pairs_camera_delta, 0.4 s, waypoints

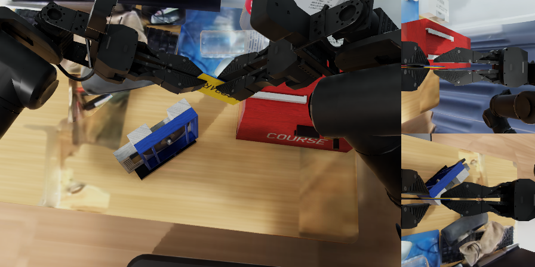R 46 -88 621, -61 17 77, 15 -93 32, 14. L -5 -93 626, 92 26 31, -15 93 -33, 3. Camera 835, 0 -33 -94

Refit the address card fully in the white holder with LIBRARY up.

R: position x=+13 y=-4 z=-16 grip=+2 | L: position x=+0 y=+0 z=+0 grip=-3
